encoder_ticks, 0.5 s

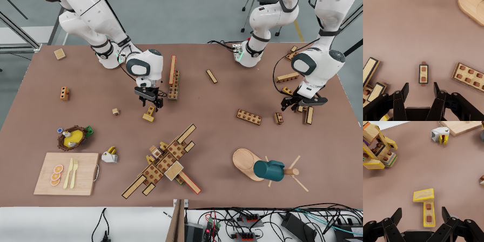R joints 28 19 18 -130 -65 141 125, 434 -185 83, 47 -21 -85, -42 -91 0, 90. L joints 9 0 6 -154 -17 168 28, 452 661 110, 24 -1 -97, 6 -100 2, 59. Camera 827 28 939, -34 -2 -94, 0 100 -2
2364,2265,2257,566,1306,3652,3472,90,2147,2050,2117,294,1854,3964,2364,59

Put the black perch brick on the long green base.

2364,2265,2257,566,1307,3652,3472,89,2140,2087,2104,298,1823,4009,2397,59
